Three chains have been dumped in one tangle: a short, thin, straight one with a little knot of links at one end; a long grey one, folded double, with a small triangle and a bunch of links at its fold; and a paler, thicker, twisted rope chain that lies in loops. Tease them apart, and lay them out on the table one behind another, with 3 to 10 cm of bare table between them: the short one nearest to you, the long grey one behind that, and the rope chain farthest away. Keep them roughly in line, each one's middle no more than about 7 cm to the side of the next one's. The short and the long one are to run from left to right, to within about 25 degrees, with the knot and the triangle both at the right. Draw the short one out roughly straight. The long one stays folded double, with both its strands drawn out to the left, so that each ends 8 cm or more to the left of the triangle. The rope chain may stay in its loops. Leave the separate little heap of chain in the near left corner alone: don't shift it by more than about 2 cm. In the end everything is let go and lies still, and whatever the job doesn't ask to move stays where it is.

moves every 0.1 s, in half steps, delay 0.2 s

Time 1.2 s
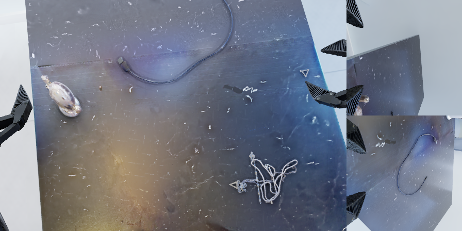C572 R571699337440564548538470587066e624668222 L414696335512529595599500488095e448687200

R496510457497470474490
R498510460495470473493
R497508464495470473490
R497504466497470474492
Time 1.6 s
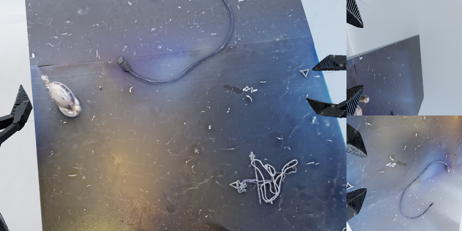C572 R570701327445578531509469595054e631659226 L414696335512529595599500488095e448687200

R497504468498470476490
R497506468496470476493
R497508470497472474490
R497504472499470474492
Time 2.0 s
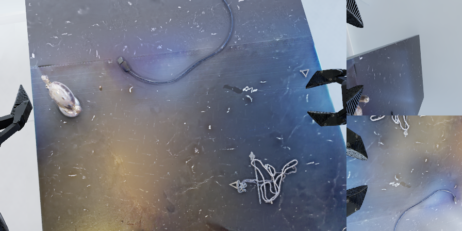C572 R569704319455588517483473595044e635653230 L414696335512529595599500488095e448687200

R494512457496470476491
R493518445496470476494
R492526439496470476493
R493528445496472476495
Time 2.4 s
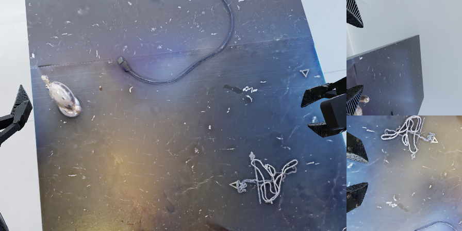C572 R568707309470595507459481589034e636649234 L414696335512529595599500488095e448687200

R493516467497482486500
R492514475497484488495
R499520474498482484500
R493520473497480486500e496492516
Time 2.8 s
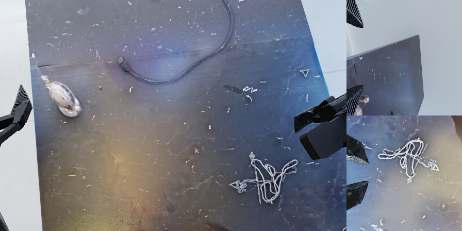C572 R568711303481598501446488584030e636648236 L414696335512529595599500488095e448687200

R493510485499488494500e503486514
R499506492501492494500
R499508488501490492500
R495510485499490492500
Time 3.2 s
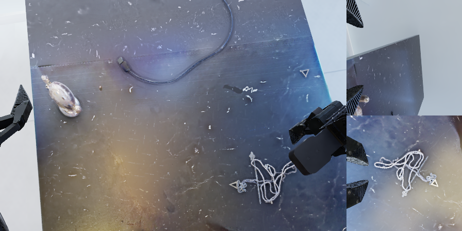C572 R568714299488599498438494578028e635647238 L414696335512529595599500488095e448687200

R495508487499492494500
R495508489499492494500e499490514
R495508489499492494500e500486516
R499504492501492494500
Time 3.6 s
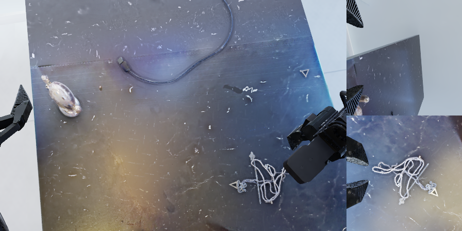C572 R567717295494600496432499574028e635647240 L414696335512529595599500488095e448687200

hold
hold
hold
hold
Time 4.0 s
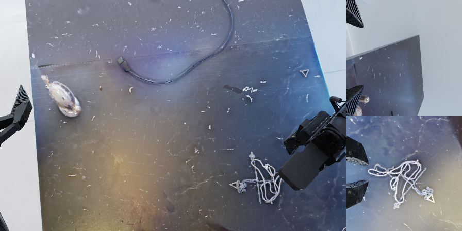C572 R567717295496600496430500572027e634646241 L414696335512529595599500488095e448687200

R502506500500500500495
R502512500500500500495
R502514498
R502516496
R502516496e501492506
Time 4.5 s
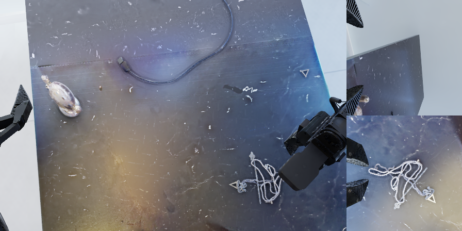C572 R567719295496600497430499572024e635646241 L414696335512529595599500488095e448687200

R502514496e501490508
R506512503
R504514502
R502512500
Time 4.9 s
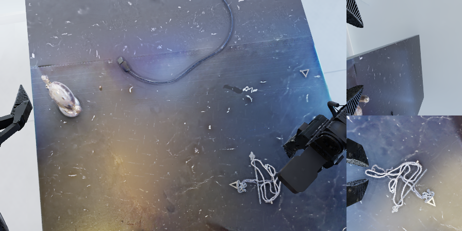C572 R567722294496600497430500572023e635645241 L414696335512529595599500488095e448687200

R500512498
R498512498
R498512498
R498510498
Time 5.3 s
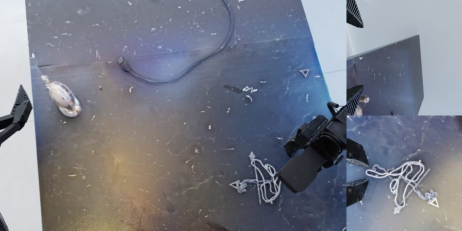C572 R568723295496600497430500572023e635645241 L414696335512529595599500488095e448687200

R498510498e499494508
R498510498e499494508
R500500500
hold
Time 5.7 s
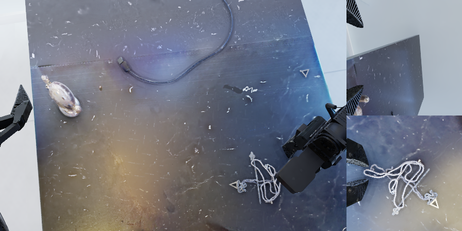C572 R567724294496600497430500571023e635645242 L414696335512529595599500488095e448687200

hold
hold
R500502500500500500476
R500500500500500500476
R500502500500500500484
